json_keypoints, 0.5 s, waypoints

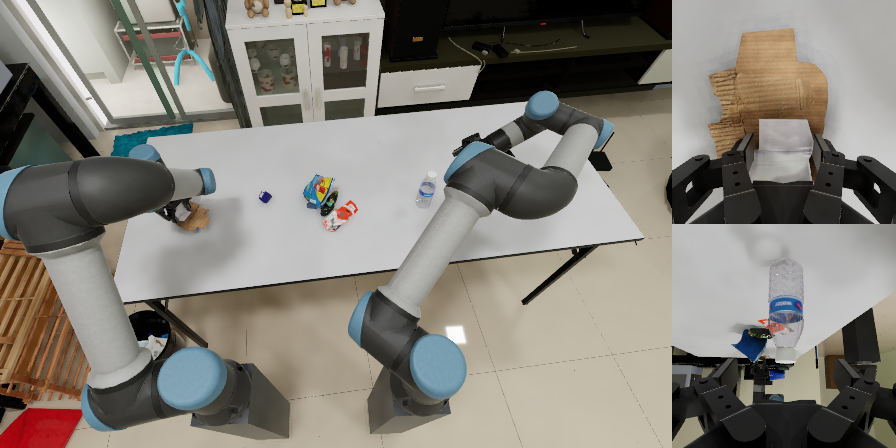R 652 -484 946, -20 84 -50, -97 -23 0, 85. L 592 484 808, 0 0 -100, -86 50 0, 50. Camera -147 -41 1812, 55 -2 -83, -4 -100 -1
{"right": {"points": [675.7, -585.5, 1005.8, 702.9, -472.3, 945.8, 600.8, -496.4, 945.8]}, "left": {"points": [591.5, 483.9, 927.9, 561.2, 501.4, 807.8, 621.8, 466.0, 807.9]}}

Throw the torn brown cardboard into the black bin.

{"right": {"points": [675.7, -585.5, 1005.7, 702.7, -472.3, 945.8, 600.9, -496.3, 945.8]}, "left": {"points": [504.9, 569.5, 1047.6, 496.3, 564.8, 927.0, 525.1, 554.9, 929.2]}}
